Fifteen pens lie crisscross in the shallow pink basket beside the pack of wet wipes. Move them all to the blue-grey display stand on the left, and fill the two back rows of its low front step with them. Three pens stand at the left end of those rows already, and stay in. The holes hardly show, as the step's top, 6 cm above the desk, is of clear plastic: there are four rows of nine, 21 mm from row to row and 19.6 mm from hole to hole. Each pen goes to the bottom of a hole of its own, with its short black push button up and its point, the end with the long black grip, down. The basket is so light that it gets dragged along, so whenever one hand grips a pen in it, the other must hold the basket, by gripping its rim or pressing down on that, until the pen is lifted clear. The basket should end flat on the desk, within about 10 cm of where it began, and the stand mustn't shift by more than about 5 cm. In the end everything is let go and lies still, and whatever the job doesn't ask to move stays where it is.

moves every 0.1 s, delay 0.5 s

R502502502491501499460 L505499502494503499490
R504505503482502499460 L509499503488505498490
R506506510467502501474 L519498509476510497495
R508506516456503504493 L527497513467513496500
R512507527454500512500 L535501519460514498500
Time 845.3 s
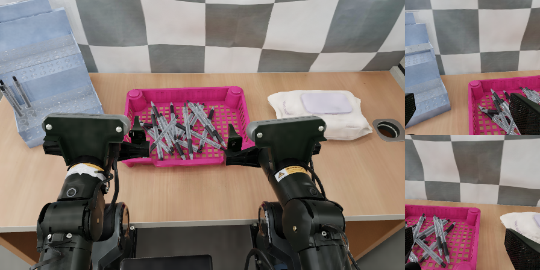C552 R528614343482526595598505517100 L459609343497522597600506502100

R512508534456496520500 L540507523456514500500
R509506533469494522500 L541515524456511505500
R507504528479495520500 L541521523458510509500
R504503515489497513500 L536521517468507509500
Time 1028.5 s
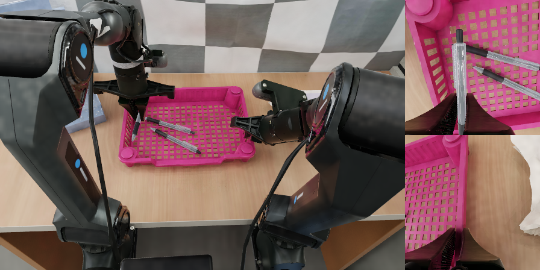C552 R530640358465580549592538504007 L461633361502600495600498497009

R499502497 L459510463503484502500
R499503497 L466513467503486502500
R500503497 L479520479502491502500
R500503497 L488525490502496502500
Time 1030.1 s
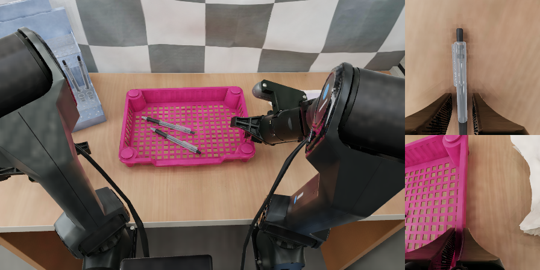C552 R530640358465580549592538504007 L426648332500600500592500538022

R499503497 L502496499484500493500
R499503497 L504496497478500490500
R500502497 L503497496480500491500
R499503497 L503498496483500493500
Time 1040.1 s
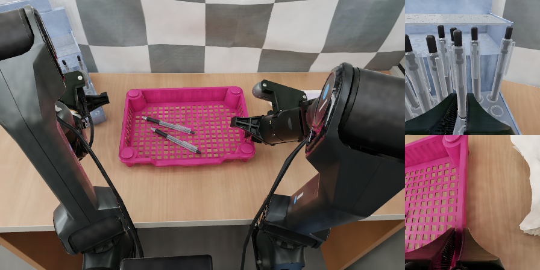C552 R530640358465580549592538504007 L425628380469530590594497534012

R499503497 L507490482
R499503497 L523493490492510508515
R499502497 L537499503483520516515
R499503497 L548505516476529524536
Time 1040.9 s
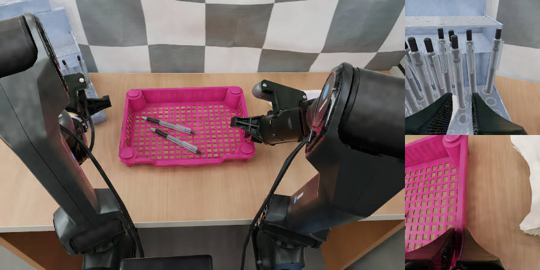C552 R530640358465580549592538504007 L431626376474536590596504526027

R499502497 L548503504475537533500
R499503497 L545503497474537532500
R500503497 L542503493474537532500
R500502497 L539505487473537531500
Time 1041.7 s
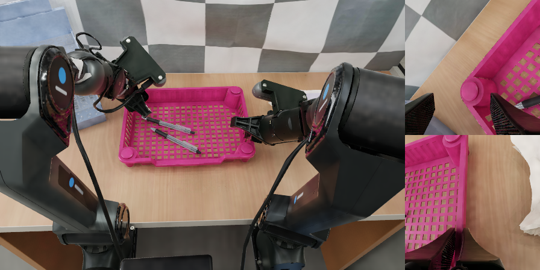C552 R530640358465580549592538504007 L464630384500578563554552434059

R499502497 L524497472470535529500
R500502497 L518495475476528523500
R500503497 L513495480481521518500
R499503497 L506497488488512511500
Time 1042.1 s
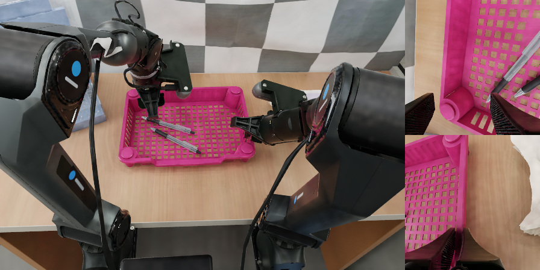C552 R530640358465580549592538504007 L476631378492593536507536407059

R499502497 L502498495494506506500
R499502497 L501499498497503503500
R499503497 L501500500498503502500
R499503497 L502500500499503501500
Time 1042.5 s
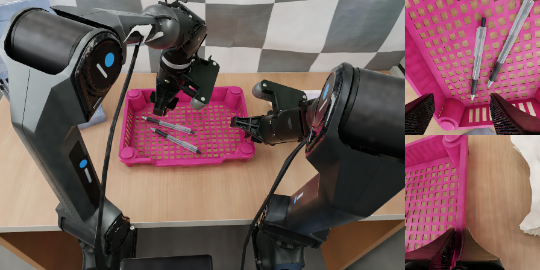C552 R530640358465580549592538504007 L483630371475596515470507405059

R499502497
R500503497
R499503497
R499502497
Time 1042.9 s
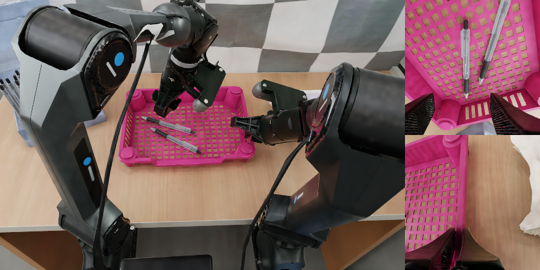C552 R530640358465580549592538504007 L484629369472595512466501406059

R499502497
R500503497
R499502497 L497510501500499500460
R499502497 L494520503500499500460
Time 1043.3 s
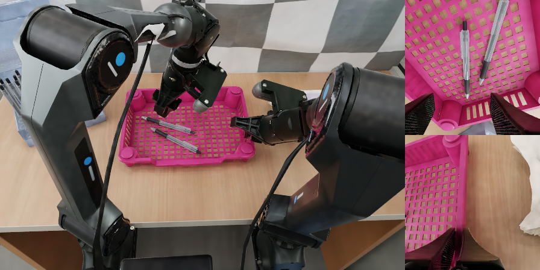C552 R530640358465580549592538504007 L484629369472595511464501407059

R499503497 L494532503500499500475
R499503497 L494539503500499499495
R500502497 L496538503
R499503497 L498534502
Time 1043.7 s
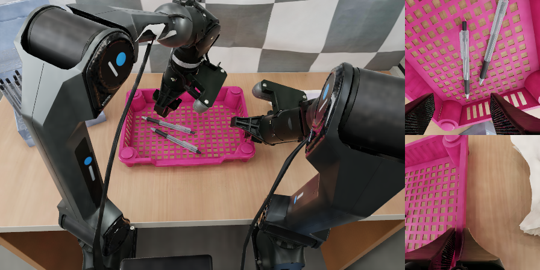C552 R530640358465580549592538504007 L484630369471595511464500407044

R499503497 L499527502
R499503497 L499521500
R499503497 L498513500
R499502497 L498508500
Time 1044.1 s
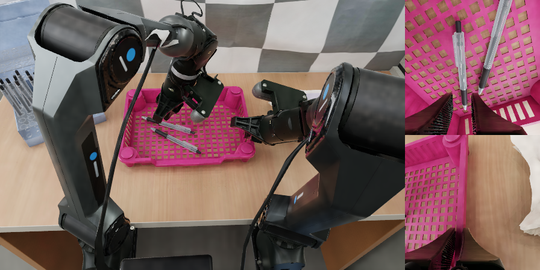C552 R530640358465580549592538504007 L482640370470595510463498407020

R500503497 L498504500
R499503497 L498504500
R499502497 L498504499
R499503497 L498503499
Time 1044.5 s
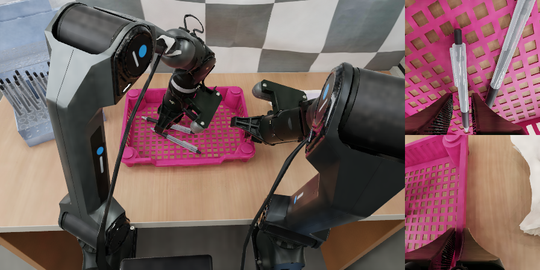C552 R530640358465580549592538504007 L483647370471595510463499407020

R500502497 L499503499
R500502497
R499503497
R499503497
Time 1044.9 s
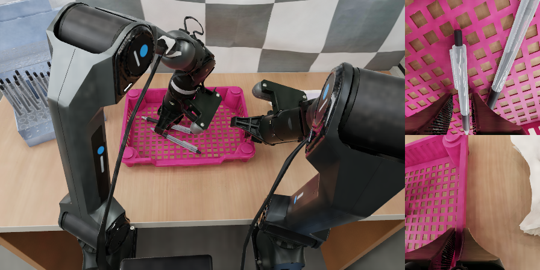C552 R530640358465580549592538504007 L482647370471595510463499407020

R499502497
R499502497 L499501499500500500487
R499503497 L499501499500500500487
R499503497 L499501497
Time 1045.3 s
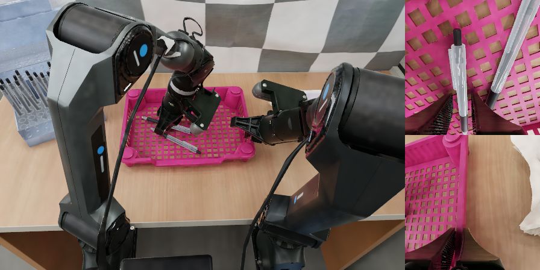C552 R530640358465580549592538504007 L482648370471595510464499407020

R500502497 L499501498
R500503497 L499501498
R499503497 L499501498
R499502497 L499491497
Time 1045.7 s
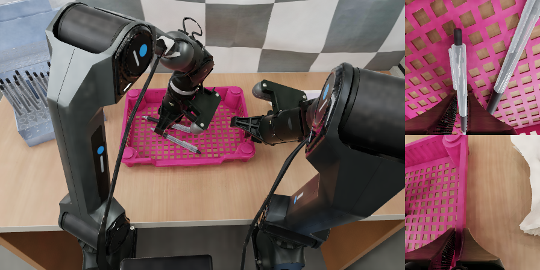C552 R530640358465580549592538504007 L482648371472595512464501407009

R499502497 L500480497
R499503497 L500468497
R500503497 L501457499
R499503497 L504454505507494491500
R499502497 L506455509513487483500
R499502497 L507461514520479473500
R499503497 L508467518525473468500
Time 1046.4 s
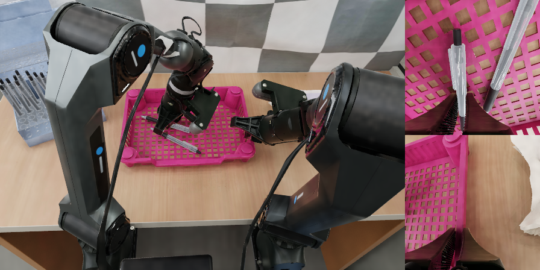C552 R530640358465580549592538504007 L481645369470595510464499407009

R499503497 L506469521527469465500
R500503497 L503467523528468464500
R500503497 L497464525528467464500
R499503497 L492462525529466465500
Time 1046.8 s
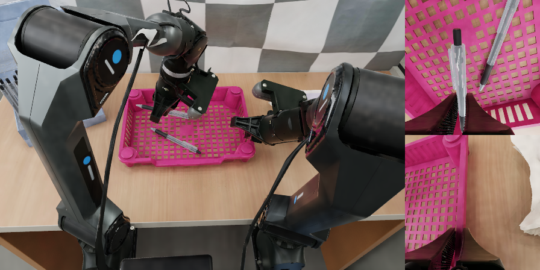C552 R530640358465580549592538504007 L481632370481597517476512404009

R499502497 L485462525528464465500
R499502497 L478462524528464466500
R499503497 L469463522527463466500
R500503497 L462465519527462467500
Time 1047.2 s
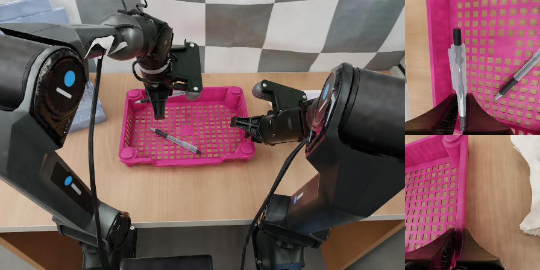C552 R530640358465580549592538504007 L480625376505591542520540411009

R500503497 L452468514527460469500
R499503497 L444471510527459470500
R499502497 L435474502528459472500
R499502497 L430476495528458474500
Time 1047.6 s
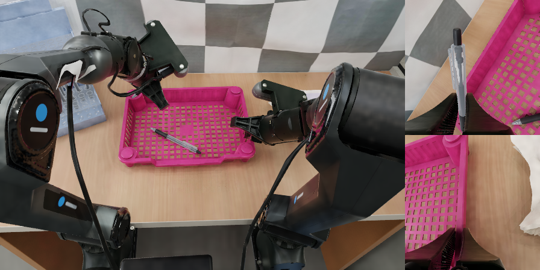C552 R530640358465580549592538504007 L473618382511572568567545441009

R499503497 L434483494525465480500
R499503497 L437489496522470486500
R500502497 L454495503516482491500
R500503497 L471500510510493497500
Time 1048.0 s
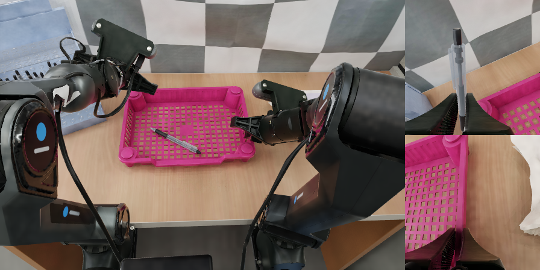C552 R530640358465580549592538504007 L455613384494551586596526491009

R499503497 L487497511506499500500
R499502497 L496494509504501501500
R499502497 L499490507504501501500
R499503497 L499489506504501501500
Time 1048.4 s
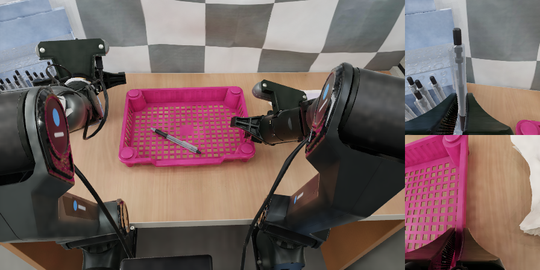C552 R530640358465580549592538504007 L434613380469536588595505532009

R499503497 L499489506504501501500
R500502497 L499489506504500501500
R500503497 L499490506503500501500
R499503497 L499492505
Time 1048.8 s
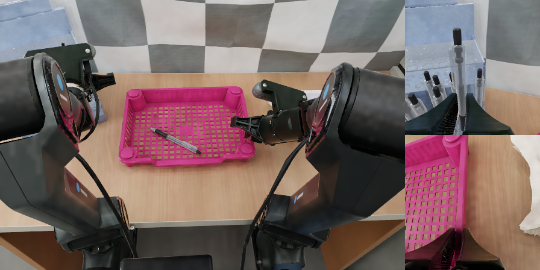C552 R530640358465580549592538504007 L431615382468535588594504533009

R499502497 L499495503
R499503497 L500498501
R499503497
R500502497
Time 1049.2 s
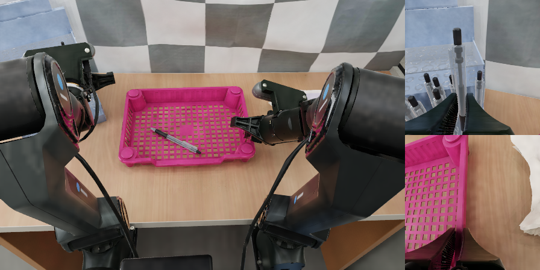C552 R530640358465580549592538504007 L431614382468533589595503532009

R500503497 L502501501500499501500
R499503497 L504502501499499502500
R499503497 L503505500
R499502497 L501509499
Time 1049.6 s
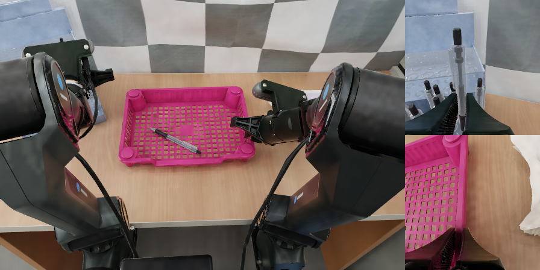C552 R530640358465580549592538504007 L430612383468532589595503532009

R499503497 L500511499
R499503497 L501513498
R500502497 L501514496
R500503497 L501514496500500498500
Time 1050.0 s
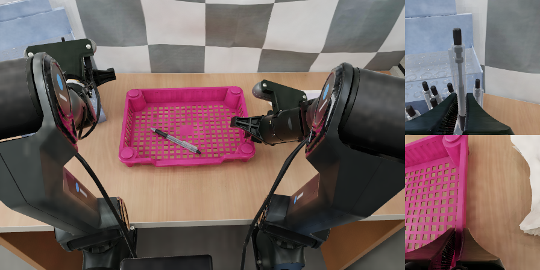C552 R530640358465580549592538504007 L431612383467531589594505533009

R499503497 L501514496
R499502497 L501514496
R499503497 L501514496
R499503497 L500514495
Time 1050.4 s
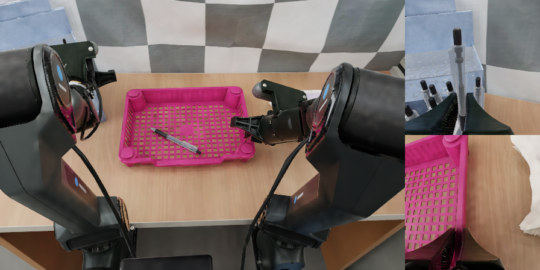C552 R530640358465580549592538504007 L430614384466531589594506534009

R499502497 L500514495499501498500
R500503497 L501515495
R500503497 L501513496
R499502497 L501512496500500497500
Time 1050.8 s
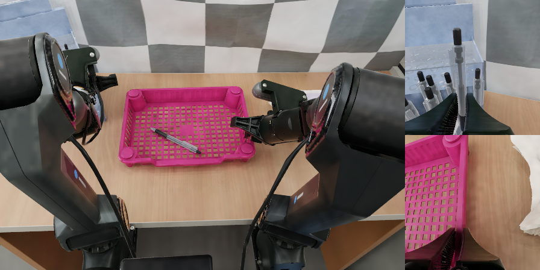C552 R530640358465580549592538504007 L431617384466530589594505534009

R499502497 L500512496500500497500
R499503497 L500513496500500497500
R499503497 L501513496500501497500
R499503497 L501513496500501497500
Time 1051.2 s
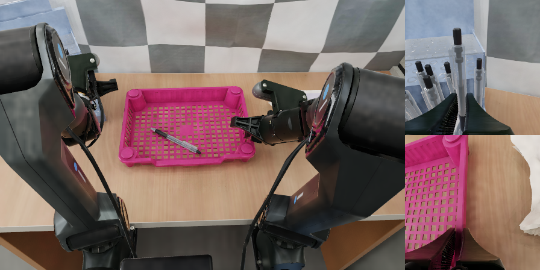C552 R530640358465580549592538504007 L430620384467530589594504533009

R500503497 L501513496500501497500
R500502497 L501513496500500497500
R499503497 L501513496500500497500
R499503497 L501511496500500497500
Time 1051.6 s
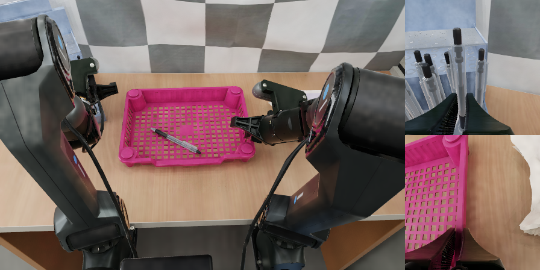C552 R530640358465580549592538504007 L430623383467530590594502534009

R499502497 L501508496
R500502497 L501505496
R499503497 L502504496
R499503497 L502504496
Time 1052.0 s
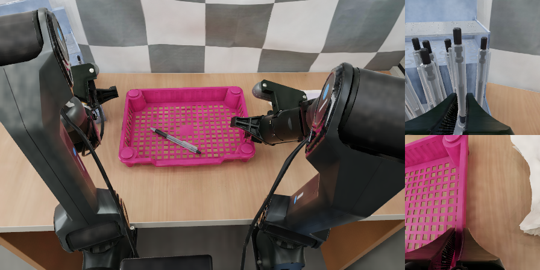C552 R530640358465580549592538504007 L430626383468529590594500534009

R499503497 L502504497
R499502497 L501503498
R499503497 L501502499
R499503497
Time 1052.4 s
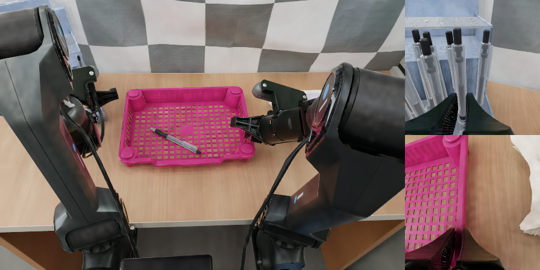C552 R530640358465580549592538504007 L429627383468529590594498534009

R499502497
R500503497
R499503497 L500501499500500500505
R499502497 L500500499500500500505
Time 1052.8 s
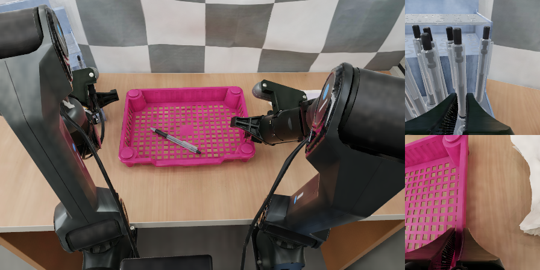C552 R530640358465580549592538504007 L430628383468530590594498534009

R499502497
R499503497
R499503497
R499502497
R500502497 L504495491
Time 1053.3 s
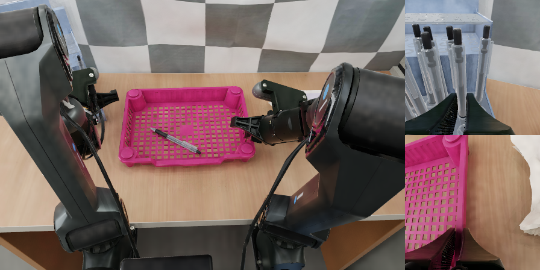C552 R530640358465580549592538504007 L430628382468530590594498534012

R500503497 L508492481500501499500
R499503497 L532487487499507488516
R499503497 L555486498497513478516
R499502497 L577491508491516468538
R499503497 L587496512485517464531
R499503497 L590502506475513465517
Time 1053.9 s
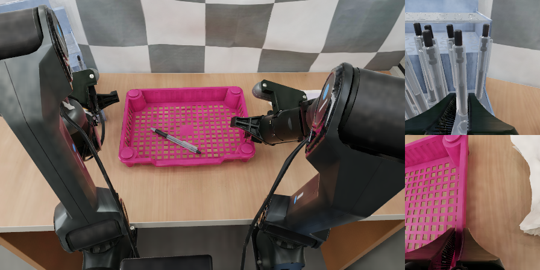C552 R530640358465580549592538504007 L431627380469530590594497534012

R500502497 L591507496467509467500
R500503497 L582514481459501476500
R499503497 L573519469454495484500
R499502497 L555516459455485497500
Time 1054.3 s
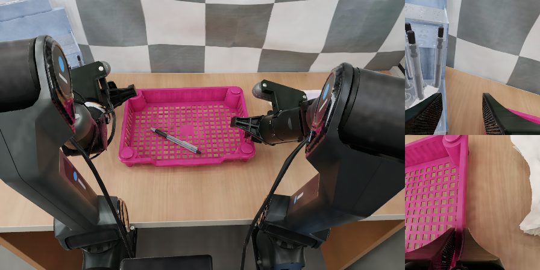C552 R530640358465580549592538504007 L452624381494541591593470520057

R499502497 L542513453457479507500
R499503497 L524499451467472516500
R499503497 L513486451475469523500
R500502497 L504478460486472522500
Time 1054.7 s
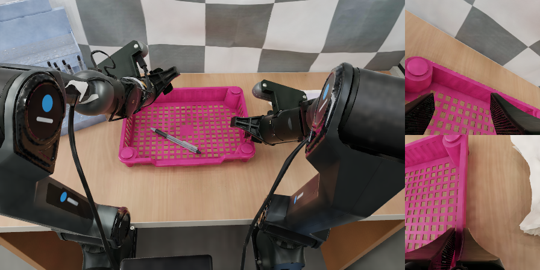C552 R530640358465580549592538504007 L481627378518572567581451531059

R500503497 L498475469494476519500
R499503497 L496483482498486512500
R499502497 L495491491499493507500
R499503497 L496496496499497504500
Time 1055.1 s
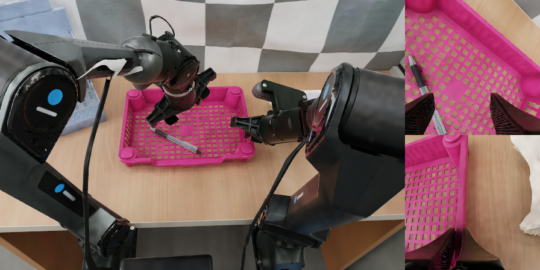C552 R530640358465580549592538504007 L494629364496594534573479566059

R499502497 L498497498499499503500
R499502497 L498497499
R499503497 L498497499
R500503497 L498498499
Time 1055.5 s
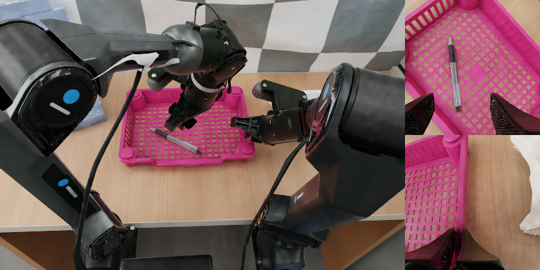C552 R530640358465580549592538504007 L494623357477593527560492579059

R500502497
R499502497
R499503497
R499503497
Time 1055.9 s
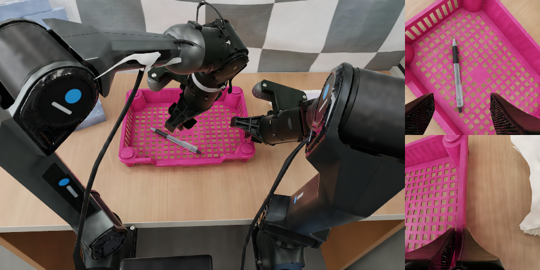C552 R530640358465580549592538504007 L494623356475593527560493580059

R499503497 L495508504498498503460
R499502497 L489516508496496507460
R499502497 L480528512494494512475
R499503497 L473535514492493515495
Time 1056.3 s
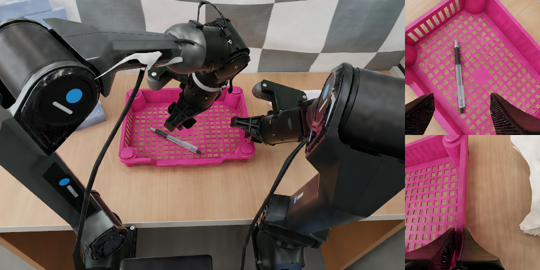C552 R530640358465580549592538504007 L494622356474593526560494580059

R499503497 L475538511493494513500
R500502497 L481537507495495509500
R499503497 L489533503498496504500
R499503497 L494532501
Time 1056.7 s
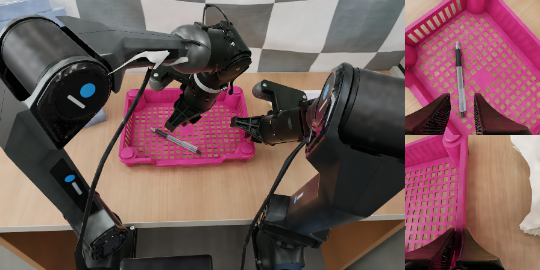C552 R530640358465580549592538504007 L492627358467592522558501581020

R499502497 L496527499
R500503497 L497522499
R499503497 L498514499
R499502497 L498508499
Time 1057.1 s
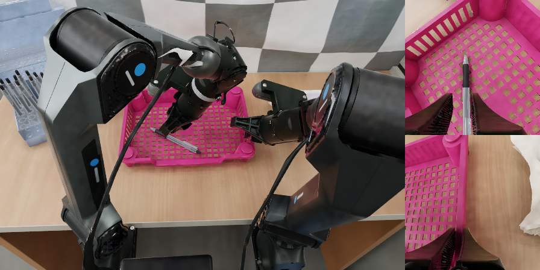C552 R530640358465580549592538504007 L485639361454588513553515584020

R499502497 L497504499
R500502497 L497503498
R499503497 L497504498
R499503497 L498503499
